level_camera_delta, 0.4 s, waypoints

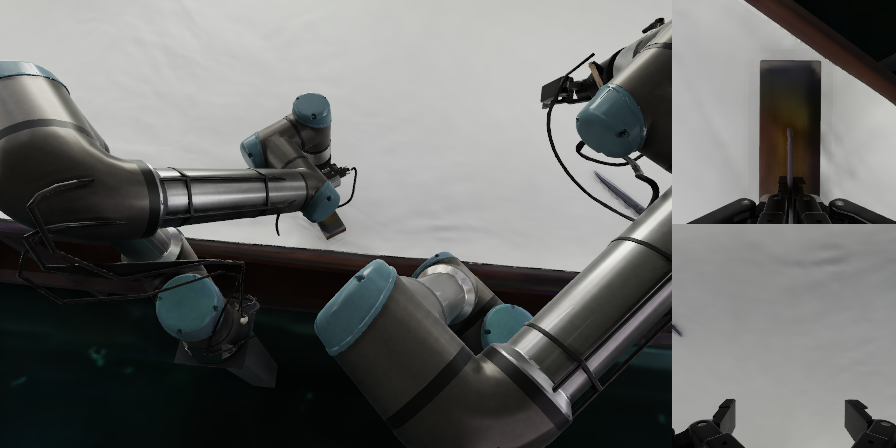R 438 517 524, 6 87 50, -100 2 9, 88. L -33 875 553, 0 100 0, -87 0 -48, 6. Camera 954, 2 88 47, 100 -2 0

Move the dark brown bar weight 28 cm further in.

L529492655500431500495
